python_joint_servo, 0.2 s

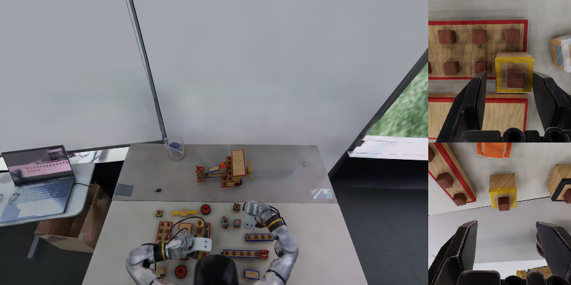R joints -74 -53 60 25 -47 -43 62, 390 -183 84, 47 -15 -87, 29 96 -1, 50. L joints -65 58 -62 -39 -24 72 -53, 209 80 51, 0 -24 -97, -100 8 -2, 37. Camera -67 -1 1086, 65 -1 -76, -3 -100 -2
right.servo_j([-1.291, -0.917, 1.044, 0.435, -0.816, -0.759, 1.087])
right.gripper.move(0.050)
left.servo_j([-1.132, 1.004, -1.084, -0.678, -0.415, 1.254, -0.928])
left.gripper.move(0.037)

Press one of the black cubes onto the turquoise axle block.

right.servo_j([-1.323, -0.746, 1.047, 0.422, -0.786, -0.603, 1.241])
left.servo_j([-1.158, 1.183, -1.026, -0.703, -0.451, 1.143, -1.041])
